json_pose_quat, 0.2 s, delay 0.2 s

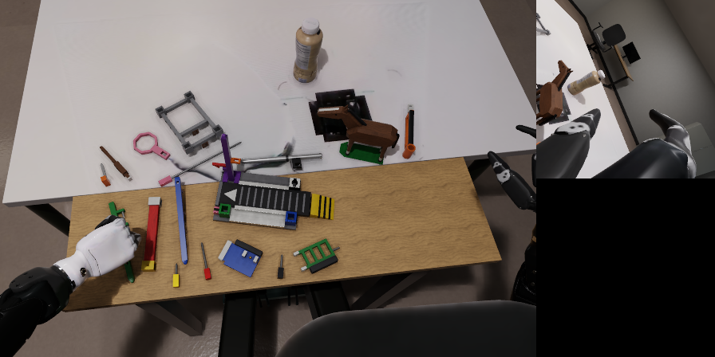R 427 -340 317, 85 53 -2, 26 -38 89, 51, tips -1 82 174, -2 148 179, -14 100 120, -32 100 120, -50 102 118. L 403 346 70, 56 18 -81, 36 -93 3, 29, tips -1 98 165, -5 144 174, 7 102 116, 26 106 115, 44 111 111. Camera 117 64 872, 44 -3 -90, -8 -100 0
{"right": {"position": [0.427, -0.340, 0.317], "rotation": [0.186, 0.486, 0.523, 0.676], "gripper": 0.051, "thumb": [-0.001, 0.082, 0.174], "index": [-0.002, 0.148, 0.179], "middle": [-0.014, 0.100, 0.120], "ring": [-0.032, 0.100, 0.120], "little": [-0.050, 0.102, 0.118]}, "left": {"position": [0.403, 0.346, 0.070], "rotation": [0.040, -0.935, -0.177, -0.306], "gripper": 0.029, "thumb": [-0.001, 0.098, 0.165], "index": [-0.005, 0.144, 0.174], "middle": [0.007, 0.102, 0.116], "ring": [0.026, 0.106, 0.115], "little": [0.044, 0.111, 0.111]}}

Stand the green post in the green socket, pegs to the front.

{"right": {"gripper": 0.050, "ring": [-0.032, 0.100, 0.119]}, "left": {"position": [0.398, 0.353, 0.048], "rotation": [0.041, -0.947, -0.160, -0.277], "gripper": 0.028}}
